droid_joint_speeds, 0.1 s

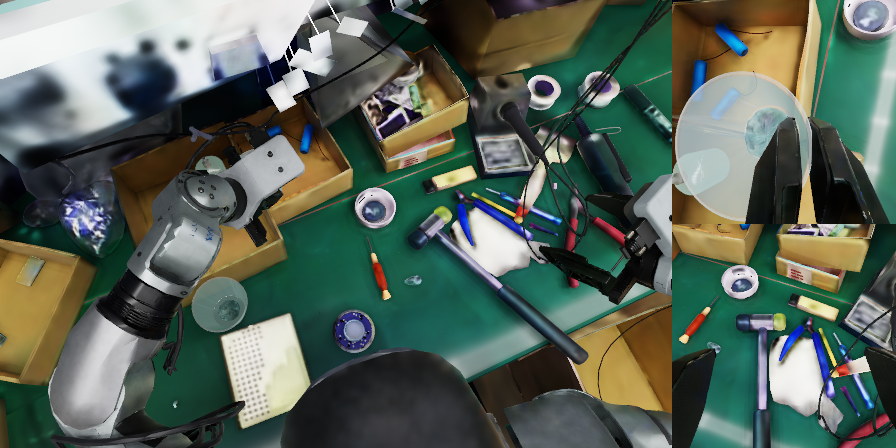R joints 24 -64 -96 -36 59 85 63, 174 -278 207, 75 31 -59, 39 -92 0, 82. L joints -105 48 -66 10 -48 57 -44, 366 20 131, 31 -51 -80, -95 -24 -21, 5. Camera 107 27 651, 34 -12 -93, -34 -94 0

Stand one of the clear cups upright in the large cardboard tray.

[0.00, 0.00, 0.00, 0.00, 0.00, 0.00, 0.00, 0.00, 0.02, 0.09, -0.06, 0.30, 0.11, -0.11, -0.15, 1.00]
